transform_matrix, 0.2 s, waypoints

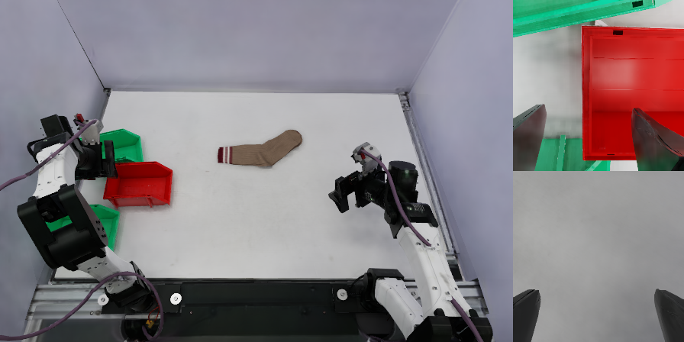R 262 -242 149, 71 48 -52, 54 -84 -3, 86. L 328 446 106, 47 -3 -88, 6 -100 7, 62. Camera -177 12 946, 52 -1 -85, -1 -100 1
right matrix: 0.452 0.541 0.710 0.262 0.258 -0.841 0.476 -0.242 0.854 -0.032 -0.520 0.149; gripper: 0.086
left matrix: 0.880 0.064 0.471 0.328 0.088 -0.996 -0.028 0.446 0.467 0.067 -0.882 0.106; gripper: 0.062

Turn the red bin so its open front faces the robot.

right matrix: 0.452 0.541 0.710 0.262 0.258 -0.841 0.476 -0.242 0.854 -0.032 -0.519 0.149
left matrix: 0.871 0.045 0.489 0.325 0.070 -0.997 -0.032 0.445 0.486 0.062 -0.872 0.078
